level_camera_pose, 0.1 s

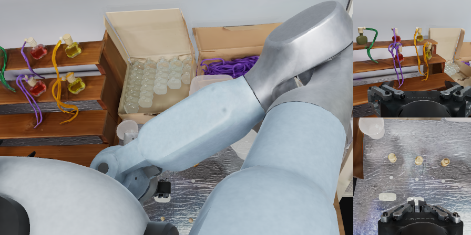R -175 787 293, 1 97 23, 100 0 -5, 9. L -490 653 381, 38 26 89, 92 -3 -38, 104. Camera 840, -14 83 54, 99 17 0
R456697323501597523600500495009 L378663345538526589592497462104

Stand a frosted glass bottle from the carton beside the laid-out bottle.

R457697324502597524600500495002
